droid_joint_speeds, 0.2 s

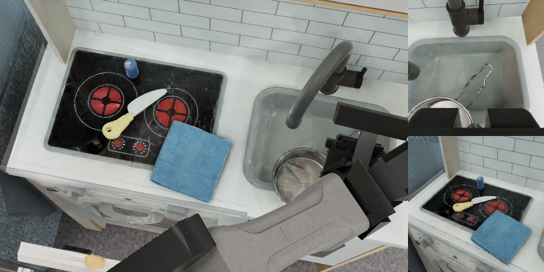R joints -50 115 82 -33 -24 -41, 315 -306 117, 55 -3 -84, -6 -100 -1, 4. Camera 92 -148 905, 32 6 -95, 18 -98 0

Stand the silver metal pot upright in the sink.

[0.10, 0.45, 0.55, -0.06, 0.01, 0.07, 1.00]
